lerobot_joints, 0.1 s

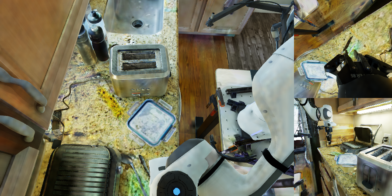R joints -2 10 41 -120 -9 129 76, 445 359 143, 1 1 -100, 52 86 1, 31. Camera 494 360 850, 3 -45 -89, -100 -8 0
{"j1.pos": -1.5, "j2.pos": 10.2, "j3.pos": 41.4, "j4.pos": -120.2, "j5.pos": -9.1, "j6.pos": 129.3, "j7.pos": 75.5, "grip.pos": 35}

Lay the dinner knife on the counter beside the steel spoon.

{"j1.pos": -1.7, "j2.pos": 9.7, "j3.pos": 41.5, "j4.pos": -119.2, "j5.pos": -8.6, "j6.pos": 126.7, "j7.pos": 73.4, "grip.pos": 36}
